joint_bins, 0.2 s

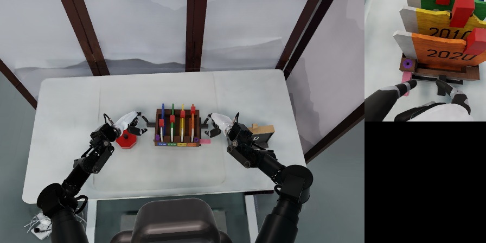R joints 71 -26 1 65 -46 -1 -19, 526 -133 113, -6 63 -78, 100 9 -1, 30, tips -31 130 184, -36 175 192, -34 130 137, -57 132 135, -75 133 133. L joints -52 18 -40 -59 68 -13 21, 535 112 120, -3 -84 -54, 100 -4 0, 30, tips 48 127 182, 54 173 190, 48 129 136, 70 131 131, 89 132 128. Camera 1 -12 1275, 43 -2 -90, -1 -100 2

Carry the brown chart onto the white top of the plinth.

131 111 130 155 129 124 118 99 128 128 128 128 128 128 128 128 128 128 128 128 128 128 128 135 143 123 102 122 128 140 100 128 128 128 128 128 128 128 128 128 128 128 128 128 128 128
